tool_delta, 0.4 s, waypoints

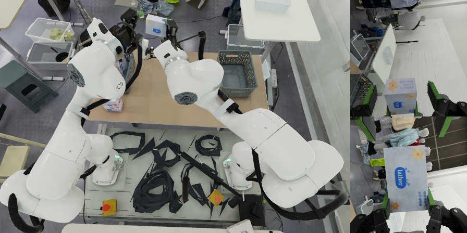R -33 516 615, -20 9 98, 16 -98 13, 55. L -131 498 620, 45 19 87, 17 -98 13, 81. Camera 1069, 0 91 42, 100 0 0

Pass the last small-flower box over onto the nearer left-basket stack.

R501503500499500501460 L475501528500501500501
